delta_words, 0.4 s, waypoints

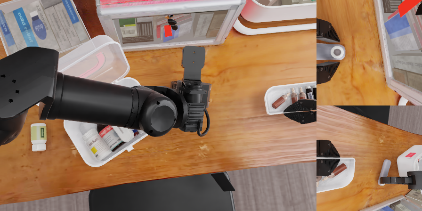R 347 753 122, -66 75 6, -11 -17 98, 2. L 85 810 206, 2 93 36, 100 2 -10, 43. Camera 840, 0 98 18, 100 0 0

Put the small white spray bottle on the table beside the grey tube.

R right 0 close 2 L left 9 up 84 near 12 ccw 2 tipright 2 open 1
